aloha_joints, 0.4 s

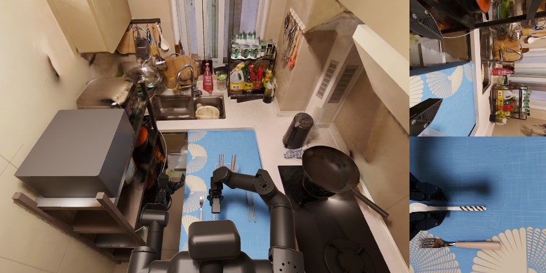R joints -89 -13 121 -68 12 -29 54, 445 -17 30, -1 0 -100, 1 100 0, 19. L joints -1 9 0 -119 8 43 -6, 584 220 190, 95 -15 -28, -15 -99 1, 108. Camera -106 -5 1306, 66 3 -75, 2 -100 -3
[-0.023, 0.152, -0.001, -2.083, 0.148, 0.748, -0.097, 1.00, -1.549, -0.229, 2.106, -1.189, 0.203, -0.507, 0.935, 0.17]

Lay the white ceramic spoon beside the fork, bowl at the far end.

[-0.023, 0.152, -0.001, -2.083, 0.148, 0.748, -0.097, 1.00, -1.651, -0.405, 2.010, -1.520, 0.157, -0.397, 1.096, 0.37]
